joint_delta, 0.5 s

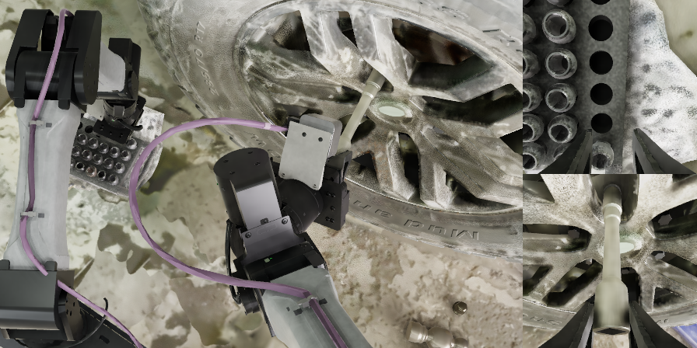R joints 54 104 55 9 51 12, 357 40 457, 91 -6 -41, 8 -95 31, 21. L joints 31 168 93 -10 -14 -71, 342 481 60, -4 25 -97, 98 21 1, 26. Camera 68 -33 1138, 30 19 -93, 54 -84 0

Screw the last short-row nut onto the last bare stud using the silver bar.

R421416376697255783479 L500500500500500500499
